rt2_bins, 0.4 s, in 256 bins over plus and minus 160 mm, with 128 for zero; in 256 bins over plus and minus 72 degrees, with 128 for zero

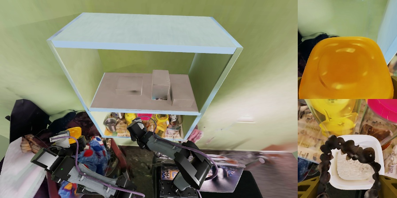R 293 18 113, 64 19 -74, 32 -95 3, 54. L 172 361 227, 87 27 -42, 30 -95 1, 88. Camera -105 -44 886, 67 0 -74, 3 -100 3

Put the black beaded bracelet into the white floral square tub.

0 133 126 121 129 132 126 149 128 128 128 128 128 128 73
